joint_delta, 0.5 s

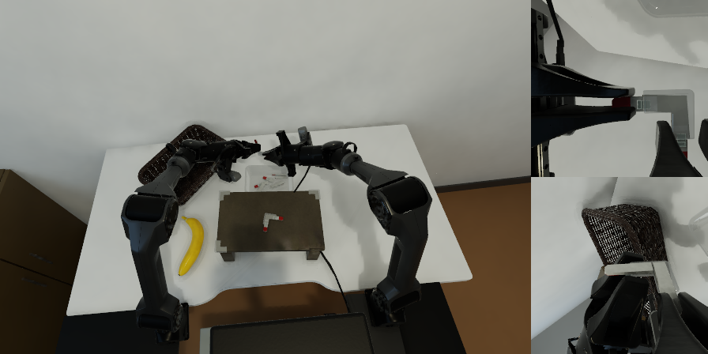R joints 19 111 -71 88 41 1, 434 -10 173, 39 78 -49, -55 -23 -80, 9. L joints -15 122 -85 -81 52 -111, 469 32 166, 37 -82 -43, 60 57 -57, 25. Camera -108 25 924, 52 -2 -85, -7 -100 -2

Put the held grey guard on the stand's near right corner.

R496487510495503503491 L500500500500499500482
